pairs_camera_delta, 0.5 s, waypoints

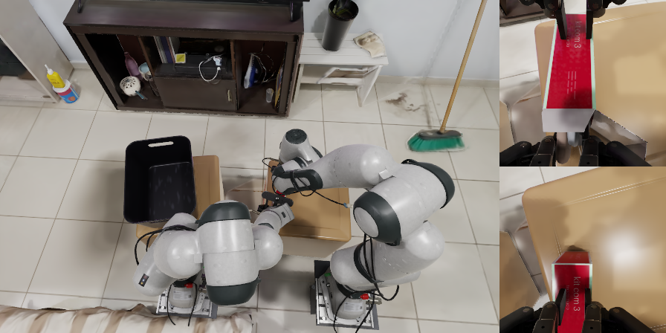R 153 65 1277, 1 47 88, 94 30 -17, 26. L 113 181 1277, 20 -9 97, 94 30 -17, 25. Camera 1269, 0 -47 -88

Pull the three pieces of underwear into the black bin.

R: position x=-1 y=+1 z=+6 rotation rx=-0.5 ry=-0.3 rz=+0.2 grip=+1 | L: position x=-52 y=+95 z=-60 rotation rx=-1.1 ry=-1.1 rz=-0.8 grip=-25
